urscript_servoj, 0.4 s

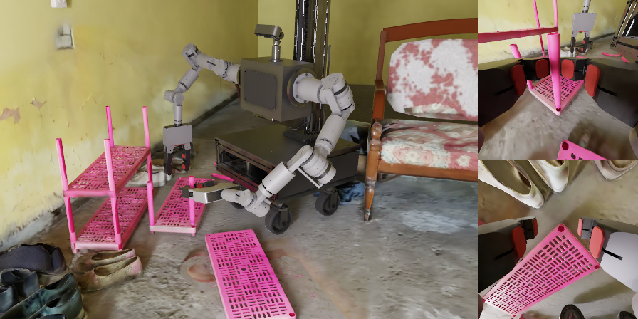R joints -64 -6 24 -104 81 48 97, 222 -658 96, 5 -5 -100, -99 -11 -4, 106. L joints 34 71 25 -46 -14 -54 -40, 422 -64 244, 0 -96 -27, -100 2 -9, 3. Camera 1239 1547 1042, -52 -78 -34, -83 56 0
servoj([-1.1177, -0.1025, 0.4270, -1.8066, 1.4154, 0.8374, 1.6913]) # right
rq_move(0) # right
servoj([0.5918, 1.2415, 0.4325, -0.8105, -0.2507, -0.9482, -0.6954]) # left
rq_move(249) # left

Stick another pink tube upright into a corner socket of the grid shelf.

servoj([0.5977, 1.2462, 0.4372, -0.7884, -0.2564, -0.9654, -0.6941]) # left
rq_move(255) # left
